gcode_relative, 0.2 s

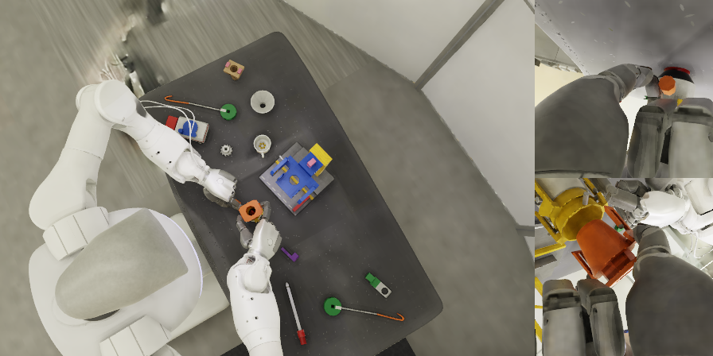R 374 3 148, -2 67 -74, -100 2 5, 67, tips -56 -59 199, -55 -139 198, -23 -77 97, -4 -81 91, 15 -88 82. L 327 63 34, 1 -52 -85, 82 -48 31, 0, tips -36 94 188, -38 99 189, -21 75 100, -1 76 94, 18 83 84. Camera 385 -87 1322, 8 14 -99, 87 -50 0

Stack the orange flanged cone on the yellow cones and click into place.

T1 G91 G1 X0.1 Y-1.0 Z-4.0 A0.0 B0.1 C2.2 S23.8
